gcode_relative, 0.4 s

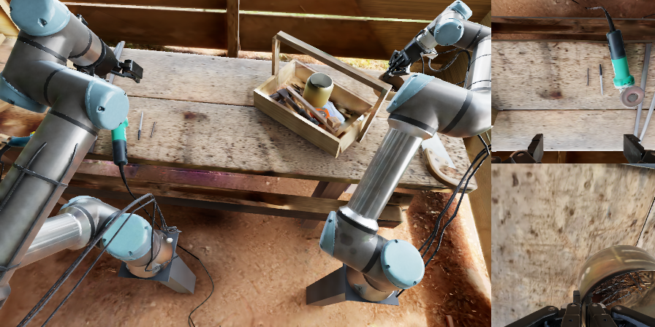R 787 -478 138, -6 41 -91, -99 -15 0, 6. L 372 421 412, 46 1 -89, -1 100 1, 87. Camera -180 44 963, 50 3 -86, 9 -100 2

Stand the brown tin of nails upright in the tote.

T1 G91 G1 X-53.3 Y111.1 Z4.9 A-0.3 B1.6 C12.6 S0.3
T2 G91 G1 X0.0 Y0.0 Z0.0 A0.0 B0.0 C0.0 S87.6
